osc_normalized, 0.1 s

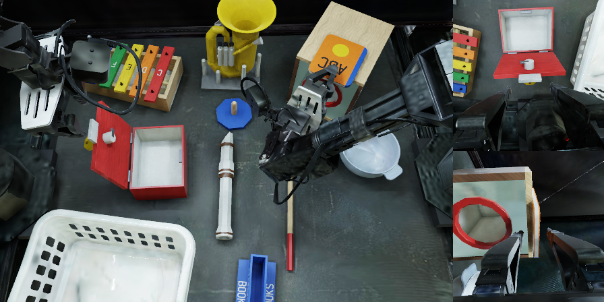R 163 -183 163, 85 -53 1, -1 1 100, 33. L 52 253 219, 2 -27 -96, -100 -4 -1, 55. Camera -296 21 770, 45 -1 -89, -2 -100 -1

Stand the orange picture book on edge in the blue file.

[0.001, 0.006, -0.018, -0.006, -0.010, -0.001, 0.95, 0.000, 0.000, 0.000, 0.000, 0.000, 0.000, -0.85]
